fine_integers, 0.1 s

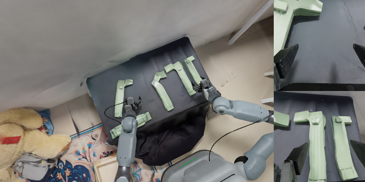R 590 -292 174, 75 -9 -66, -1 -99 13, 75. L 701 157 82, 59 -38 -71, -37 -91 19, 91. Camera 491 239 1496, 17 -9 -98, -46 -89 0
59035,-29249,17409,27583,688,12335,7475,70119,15665,8203,26169,-4023,9909,9092

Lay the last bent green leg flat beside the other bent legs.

59031,-29232,17464,27586,688,12342,7528,71156,19559,8177,25815,-4572,9625,9202
